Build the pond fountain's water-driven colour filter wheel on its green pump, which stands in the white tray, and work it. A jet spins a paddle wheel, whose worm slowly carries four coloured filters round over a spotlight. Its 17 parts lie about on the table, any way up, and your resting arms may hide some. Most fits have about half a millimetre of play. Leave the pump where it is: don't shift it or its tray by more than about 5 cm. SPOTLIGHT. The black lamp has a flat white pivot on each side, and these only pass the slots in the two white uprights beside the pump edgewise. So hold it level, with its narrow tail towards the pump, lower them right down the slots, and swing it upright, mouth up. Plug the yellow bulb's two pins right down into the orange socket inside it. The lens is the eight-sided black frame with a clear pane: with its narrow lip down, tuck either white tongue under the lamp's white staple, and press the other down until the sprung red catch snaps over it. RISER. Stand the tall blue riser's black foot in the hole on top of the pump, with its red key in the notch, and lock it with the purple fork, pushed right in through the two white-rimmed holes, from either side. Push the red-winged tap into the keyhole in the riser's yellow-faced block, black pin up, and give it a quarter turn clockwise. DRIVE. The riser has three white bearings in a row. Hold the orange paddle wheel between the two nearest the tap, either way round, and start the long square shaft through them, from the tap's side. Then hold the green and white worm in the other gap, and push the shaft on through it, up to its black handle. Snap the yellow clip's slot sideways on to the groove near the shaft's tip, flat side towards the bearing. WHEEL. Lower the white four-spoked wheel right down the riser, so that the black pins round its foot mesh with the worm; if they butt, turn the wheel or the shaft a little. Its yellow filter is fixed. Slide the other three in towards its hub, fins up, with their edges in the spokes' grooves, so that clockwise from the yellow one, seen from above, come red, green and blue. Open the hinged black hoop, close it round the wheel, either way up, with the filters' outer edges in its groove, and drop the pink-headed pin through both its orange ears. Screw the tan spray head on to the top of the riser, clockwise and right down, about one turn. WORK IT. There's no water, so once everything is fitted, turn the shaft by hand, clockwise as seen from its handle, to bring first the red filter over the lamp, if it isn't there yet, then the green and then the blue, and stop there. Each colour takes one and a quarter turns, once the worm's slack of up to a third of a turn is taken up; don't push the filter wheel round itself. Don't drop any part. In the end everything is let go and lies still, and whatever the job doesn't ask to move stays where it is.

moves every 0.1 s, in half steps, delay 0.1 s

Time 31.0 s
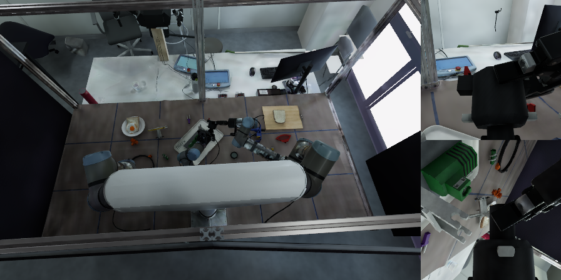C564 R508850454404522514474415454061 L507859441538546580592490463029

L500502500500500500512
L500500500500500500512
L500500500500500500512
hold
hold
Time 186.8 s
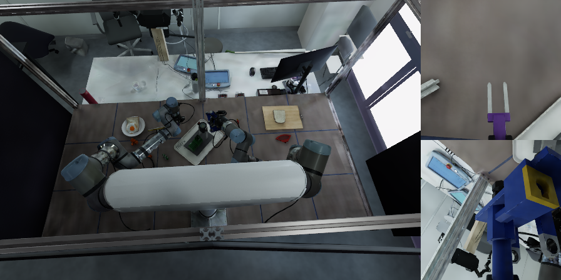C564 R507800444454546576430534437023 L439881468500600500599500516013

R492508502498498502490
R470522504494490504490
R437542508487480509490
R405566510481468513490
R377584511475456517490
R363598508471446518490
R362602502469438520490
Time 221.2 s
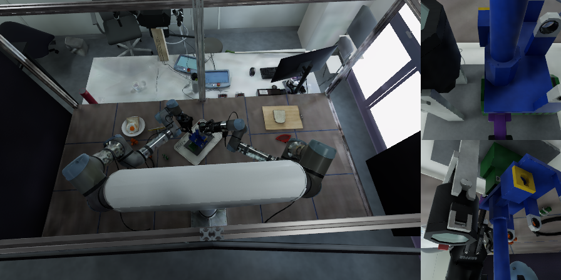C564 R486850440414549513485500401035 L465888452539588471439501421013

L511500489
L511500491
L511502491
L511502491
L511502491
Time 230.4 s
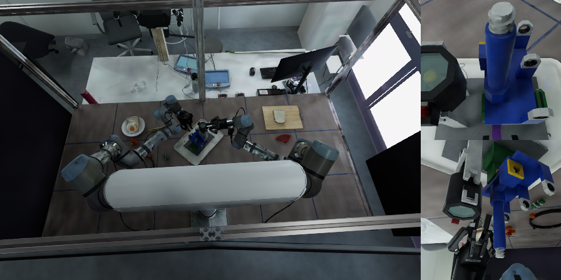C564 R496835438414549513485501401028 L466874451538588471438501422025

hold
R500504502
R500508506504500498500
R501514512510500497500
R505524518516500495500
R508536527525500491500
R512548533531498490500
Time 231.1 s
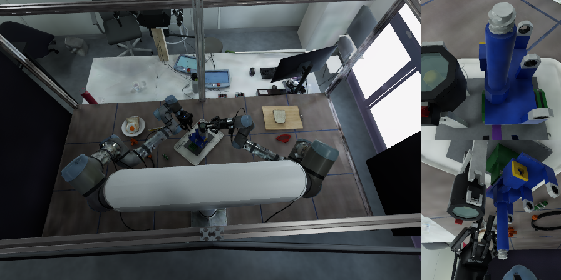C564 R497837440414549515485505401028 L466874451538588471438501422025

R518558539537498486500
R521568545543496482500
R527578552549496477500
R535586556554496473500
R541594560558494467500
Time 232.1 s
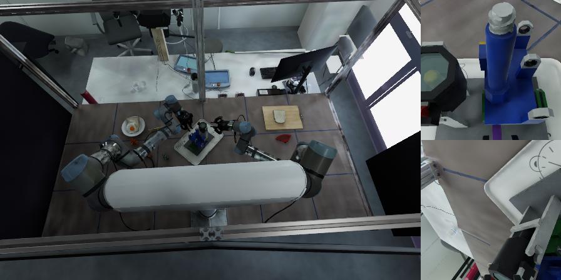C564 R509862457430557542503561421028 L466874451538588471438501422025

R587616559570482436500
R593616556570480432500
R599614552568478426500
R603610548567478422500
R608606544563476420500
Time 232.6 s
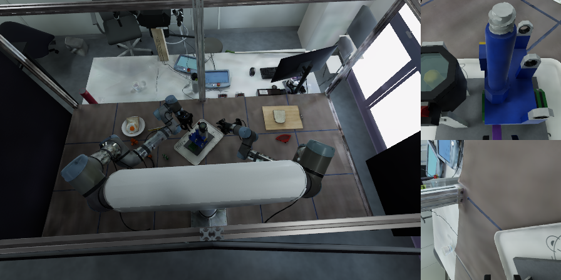C564 R523878466446561558535579449028 L466874451538588471438501422025

R612602541559476415500
R614596535557476415500
R614590531553474413500
R613584527549474413500
R611576521545474412500
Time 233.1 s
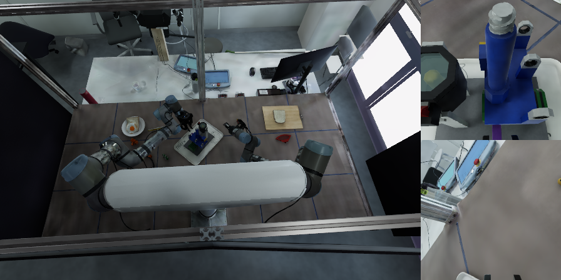C564 R539891471463562570569568476028 L466874451538588471438501422025

R607570516541474414500
R603562514537476418500
R598554510533478422500
R590548507528478426500
R582542505524480431500
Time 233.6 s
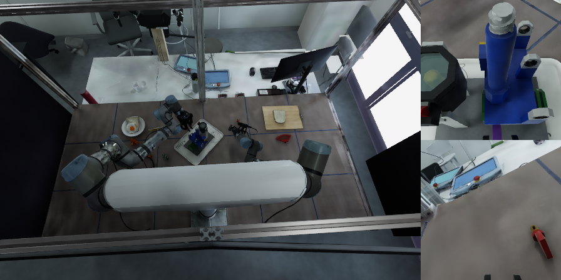C564 R554900474480559579593536497028 L466874451538588471438501422025

R572536502522482437500
R564530502517484445500
R552524499515488453500
R542520498510490463500
R528514498508494472500
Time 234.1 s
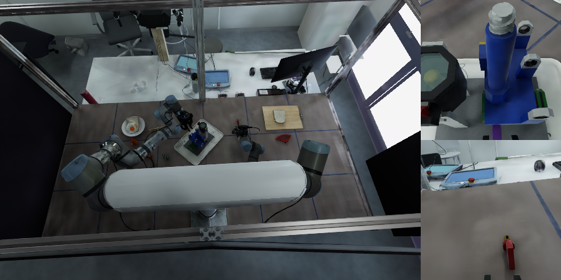C564 R564904474490555583600507507028 L466874451538588471438501422025

R518510497505496482500
R510508499503498490500
R504506498
R502506498
R500504498
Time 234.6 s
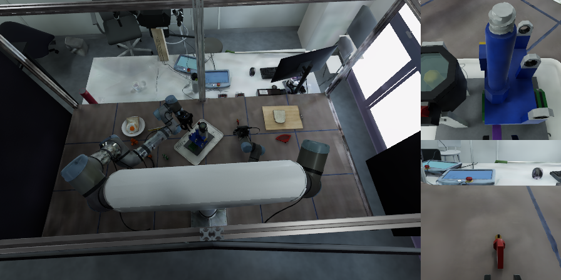C564 R567905475493554584600500509028 L466874451538588471438501422025

R500504498
hold
hold
hold
hold
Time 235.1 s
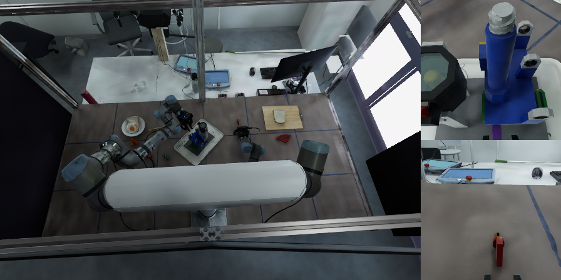C564 R567906474493554584600499509028 L466874451538588471438501422025

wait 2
R498496506
R497494512
R497492518
R501490524
R500490526
R500490526500498500500
R500490526
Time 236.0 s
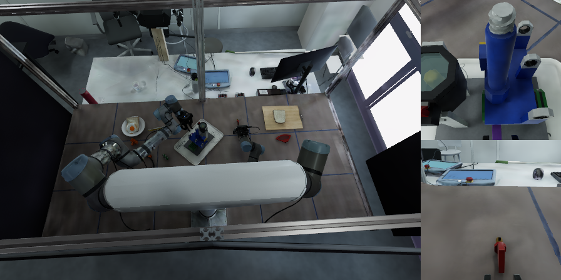C564 R566904477493554584600499509028 L466874451538588471438501422025

R500488526
R500494526
R500500526
R500506526
R501508524
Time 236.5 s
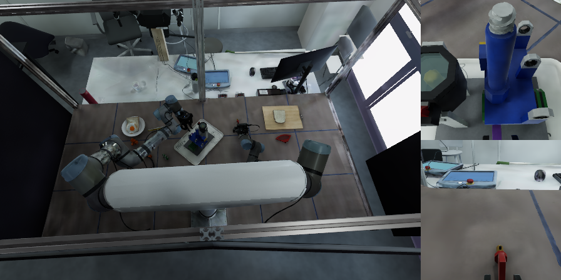C564 R566904480492554584600499510028 L466874451538588471438501422025

R501508520
R501508518
R501508516
R501508516
R501506514
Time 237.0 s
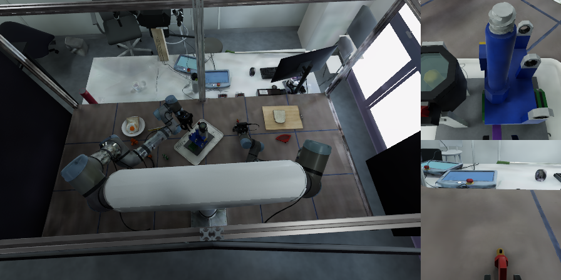C564 R566905483492554584600499510028 L466874451538588471438501422025

R501504512
R501504512
R501504512
R501504512
R501504510
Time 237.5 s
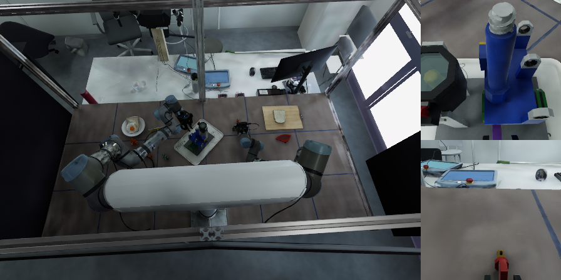C564 R565906484492554584600499510028 L466874451538588471438501422025

R501504510
R501504510
R501504510
R501502510
R501502510
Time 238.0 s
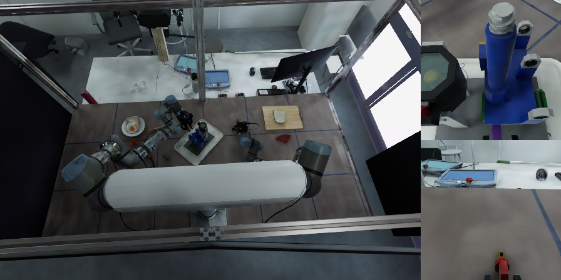C564 R565907485492554584600499510028 L466874451538588471438501422025

R503502510
R504502508
R504502508
R502502508
R502502508
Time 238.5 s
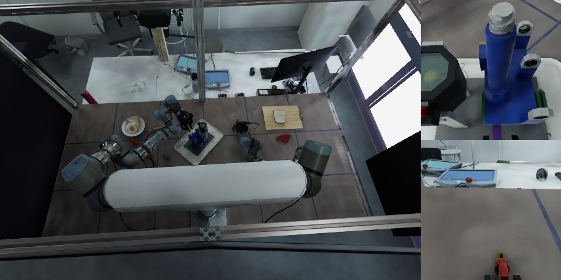C564 R565908486492554584600499510028 L466874451538588471438501422025

R501502510
R502502508
R502502506
R502500504
R502500504
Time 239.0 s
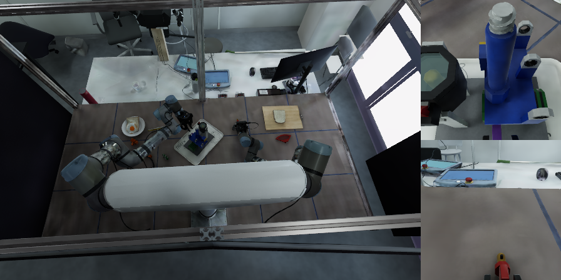C564 R565908487492554584600499510028 L466874451538588471438501422025

R502498502
hold
R502498502500500500472
R502500500500500500472
R500500500500500500472
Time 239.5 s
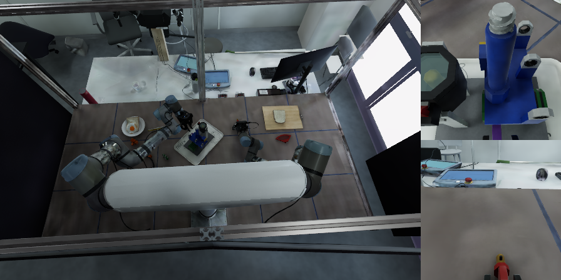C564 R565908488492554584600499510028 L466874451538588471438501422025

hold
R500500500500500500481
R500500500500500500491
R500500500500500500491
R500500500500500500491
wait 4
R500482500
R500462498
R500428500
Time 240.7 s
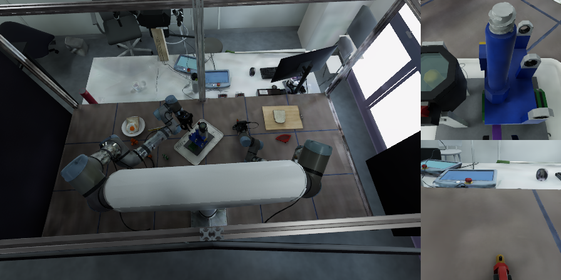C564 R565907488492554584600499510009 L466874451538588471438501422025

R502398500
R502412500
R502434500
R502462498
R502480500
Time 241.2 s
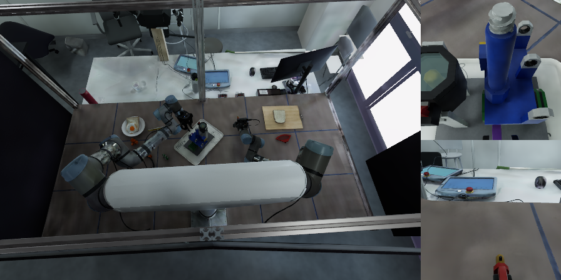C564 R565895488492554584600499510009 L466874451538588471438501422025

R500492500
hold
R500506500
R500508500
R500508500
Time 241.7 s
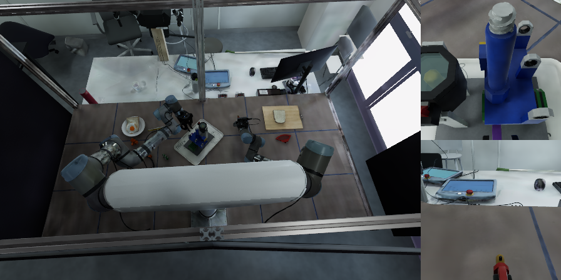C564 R566894488492554584600499510009 L466874451538588471438501422025

R500508500
R498504500
R496502498
R496502498
hold
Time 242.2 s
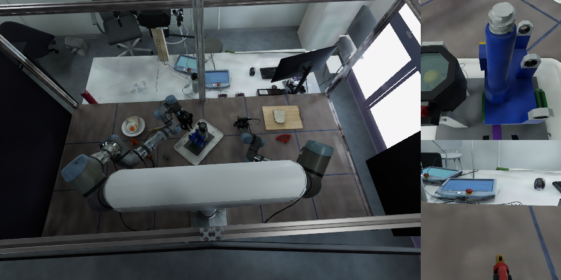C564 R566894488492554584600499510009 L466874451538588471438501422025

hold
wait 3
R504498502500502500491
R516498503502508498491
R532498506506518496491
R552498509512528493491
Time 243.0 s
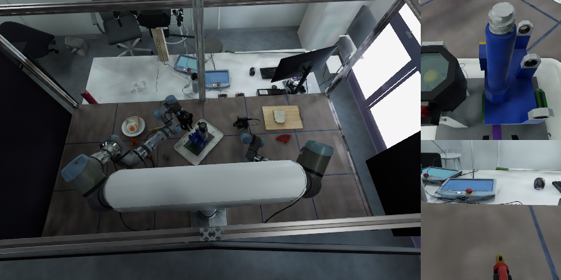C564 R566894488494553584600499508009 L466874451538588471438501422025

R570494508519540489491
R584486505527548484491
R592472501537552480491
R595454494546552475491
R587432483556548471491
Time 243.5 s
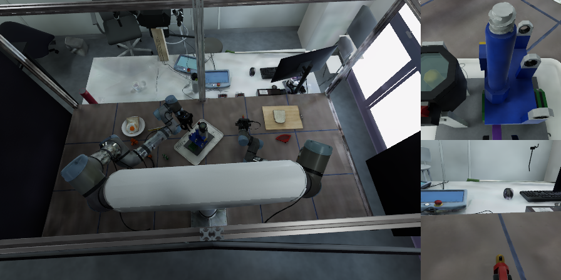C564 R578892489518542589598492484009 L466874451538588471438501422025

R572412474564540468491
R548394465570530464491
R517382455574518462491
R483376447574504460491
R449378441573490458491
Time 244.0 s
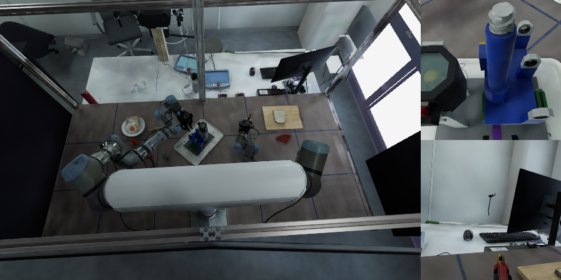C564 R586878484539505592591485462009 L466874451538588471438501422025

R416386437569476458491
R390402433560464459491
R372420432552456461491
R364442432542452462491
R364460434534450466491
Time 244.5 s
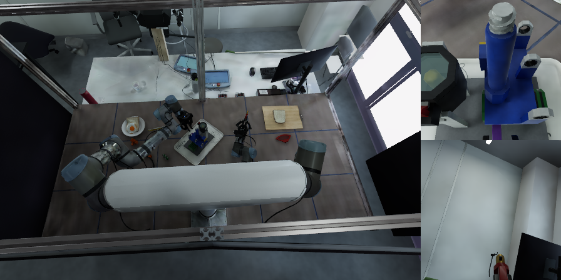C564 R573862475522467592593478469009 L466874451538588471438501422025

R375478441524454471491
R393490450515460477491
R420498461509470482491
R449500475505480490491
R471502486502488494491
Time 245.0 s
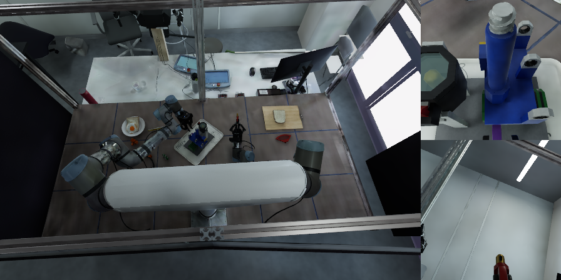C564 R556859467498456590594468486009 L466874451538588471438501422025

R486502493502494496491
R494500498
hold
hold
R498502498
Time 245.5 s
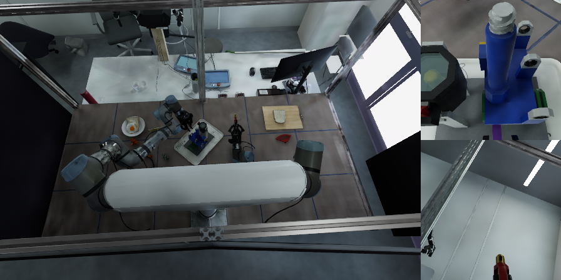C564 R554859466495455589594467488009 L466874451538588471438501422025

R488498495500494500491
R473496488500488500491
R453492479500480500491
R432488470498472498491
R412488461496464498491
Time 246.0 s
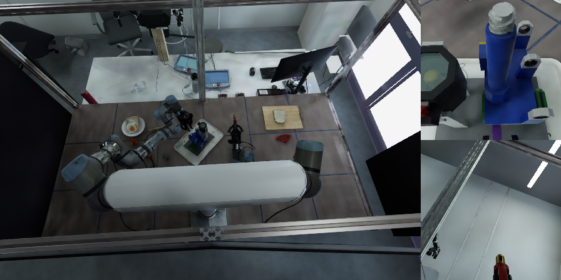C564 R550859465490455589594466494009 L466874451538588471438501422025

R395492452492456496491
R383498443486450495491
R374506433480444495491
R368516424472440496491
R369528414462438496491
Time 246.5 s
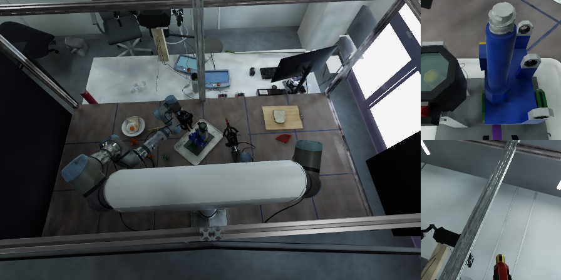C564 R532859455464462585591464522009 L466874451538588471438501422025

R375540407454438495491
R384550399446440493491
R398558394440442493491
R412564391434448490491
R430568388432454490491
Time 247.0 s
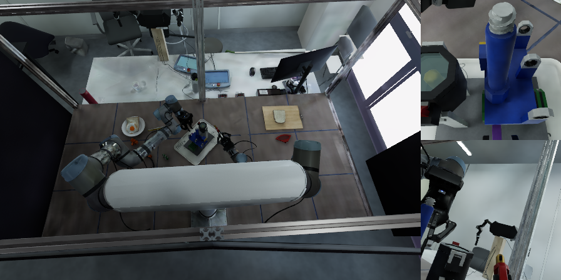C564 R516865442439483578578471555008 L466874451538588471438501422025

R448568389430462490491
R464564394432468490491
R478558403436476490491
R487548413444482491491
R494538428454486491491
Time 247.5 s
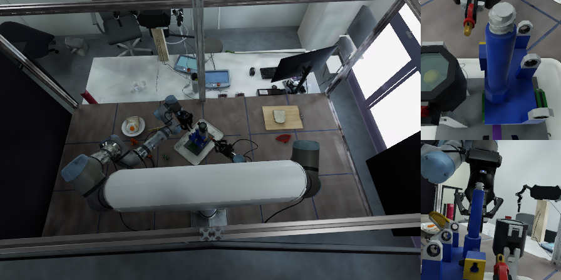C564 R509876425425514565564491576008 L466874451538588471438501422025

R497526448466492494491
R500516466478494497491
R499508480486498499491
R499502490494498500491
R498500496
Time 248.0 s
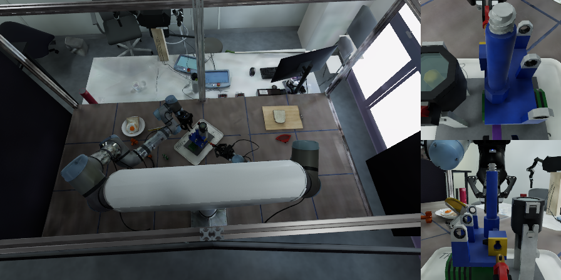C564 R509879420424523560562499579008 L466874451538588471438501422025

hold
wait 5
R498498504
R496498504
R496498506
R496500508
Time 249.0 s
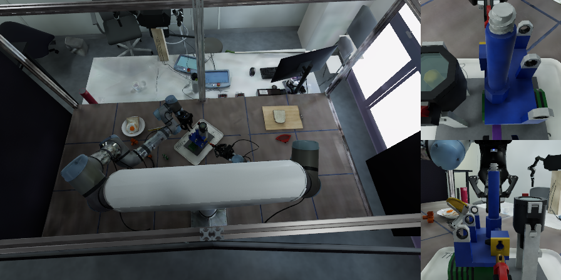C564 R508879420424523560562499579008 L466874451538588471438501422025

R496502508
R496502506
R496502506
R496502506
R496502506
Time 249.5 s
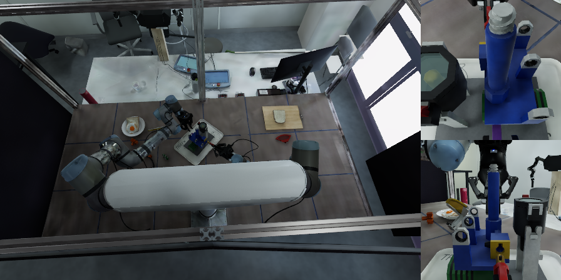C564 R507878421424523560562499579008 L466874451538588471438501422025

R496502508
R496504508498502498491
R496504508
R496504506
R496502506
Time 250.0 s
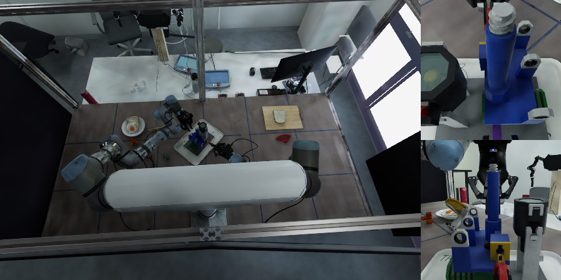C564 R506878422424524560562499578008 L466874451538588471438501422025

R496502506
R496502506
R496502508
R496504508
R496504508
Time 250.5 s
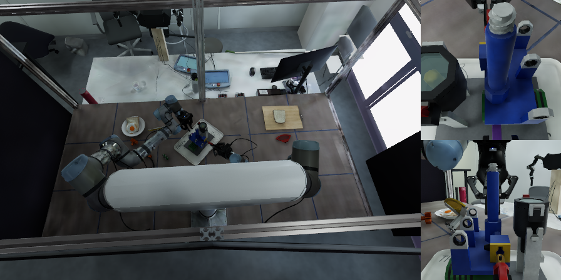C564 R505878422424524561562499578008 L466874451538588471438501422025

R496504506
R496502506
R496502506
R496502506
R498502506
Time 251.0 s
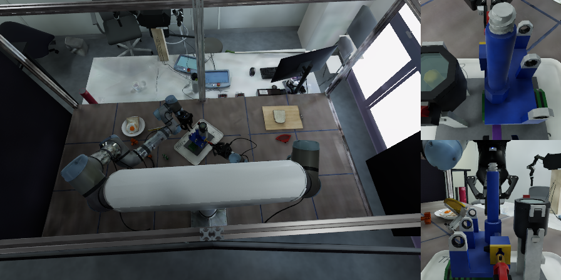C564 R505878423424524561562499578008 L466874451538588471438501422025

R498504504
R498504504
R498504504
R498502504
R498502504
